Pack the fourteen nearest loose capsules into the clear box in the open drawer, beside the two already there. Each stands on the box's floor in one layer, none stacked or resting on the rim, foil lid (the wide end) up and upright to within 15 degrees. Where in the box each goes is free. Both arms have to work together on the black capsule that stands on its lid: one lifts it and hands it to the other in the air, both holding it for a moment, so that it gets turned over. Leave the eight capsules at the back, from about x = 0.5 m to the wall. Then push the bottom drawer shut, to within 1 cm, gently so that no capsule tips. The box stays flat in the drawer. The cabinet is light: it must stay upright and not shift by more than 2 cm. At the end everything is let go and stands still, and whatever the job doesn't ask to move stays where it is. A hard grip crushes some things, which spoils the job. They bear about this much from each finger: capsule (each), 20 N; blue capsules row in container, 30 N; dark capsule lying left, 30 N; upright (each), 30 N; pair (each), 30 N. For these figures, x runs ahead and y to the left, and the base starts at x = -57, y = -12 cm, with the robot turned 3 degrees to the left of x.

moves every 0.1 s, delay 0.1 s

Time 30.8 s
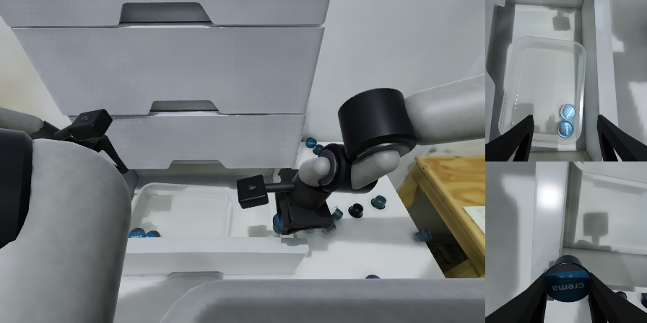C546 R519602308479598502489495599034e596512287 L446587317562578502503499400056e423497244

R462500513498501496500
R474501504497500498500
R475500507498501498500
R472500511497503496500
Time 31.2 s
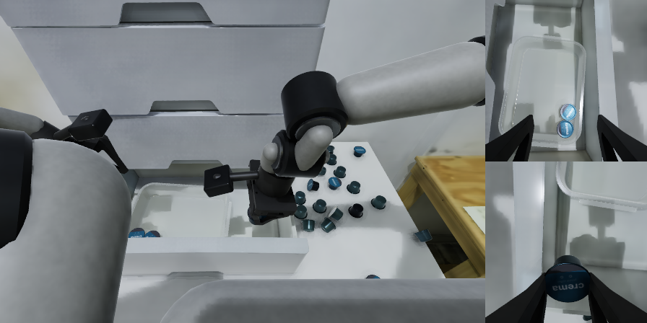C546 R508603312484599500492499600034e584516298 L446587317562578502503499400056e423497244

R462500513497502496500
R473500505498500498500
R474503505498500498500
R471506509497502496500
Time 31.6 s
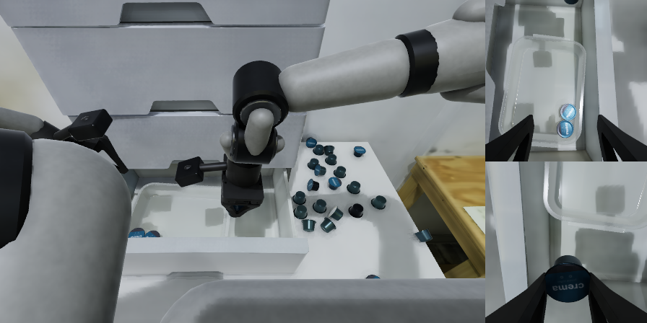C546 R497604316490599498494502600034e571520304 L446587317562578502503499400056e423497244

R468506508497502497500
R474512500496500499500
R481517499496501499500
R486517502498501499500e478506503
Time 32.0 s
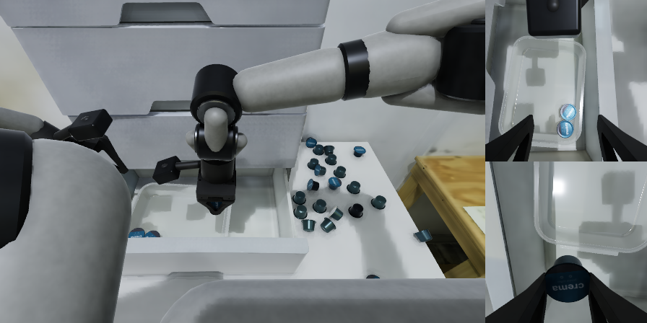C546 R486609320492600495497505600034e559524307 L446587317562578502503499400056e423497244

R492517498e485503501
R496513498
R497509499
R499509499
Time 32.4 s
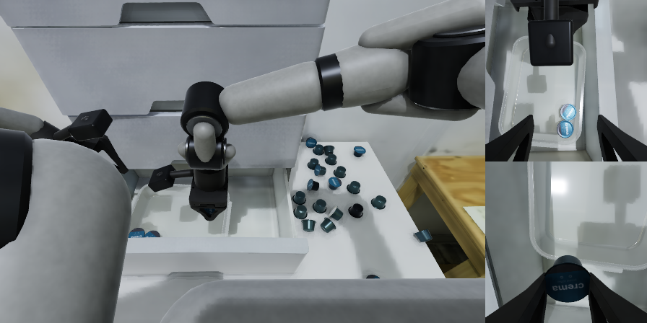C546 R484614319493600494497506600034e555526308 L446587317562578502503499400056e423497244

R499508499499500499500
R499506501
R499506499
R500507497
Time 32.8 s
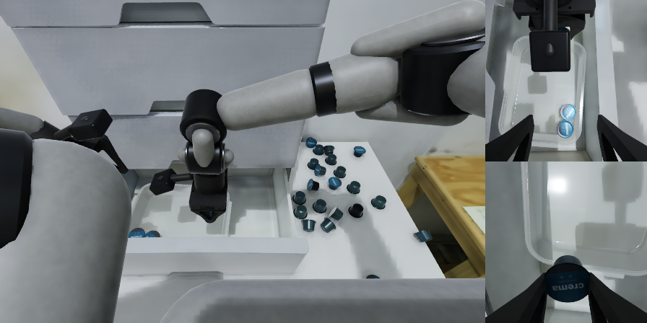C546 R484617320494600494498506600034e554528308 L446587317562578502503499400056e423497244

R500508498
R500504500
hold
hold
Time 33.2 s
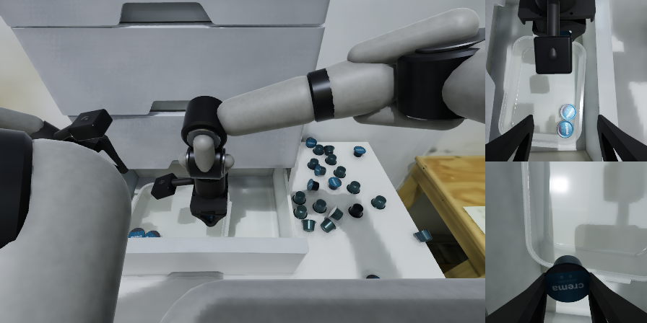C546 R484619319494600493498507600034e553529308 L446587317562578502503499400056e423497244

hold
R499503500
R498506499
R498514498499500501500
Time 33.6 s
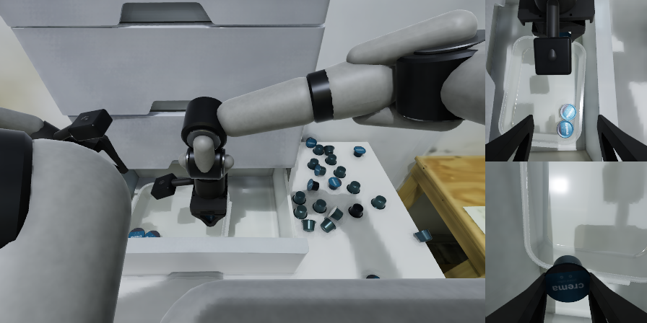C546 R483620319494600493497507600034e553531308 L446587317562578502503499400056e423497244

R498520499498500502500
R499523498
R498523497497500501500
R497520495
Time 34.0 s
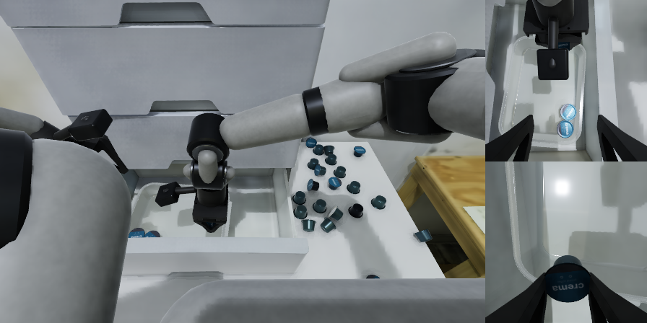C546 R483629319492599491497508600034e552536309 L446587317562578502503499400056e423497244

R498517496
R499513496
R499511497
R500507498
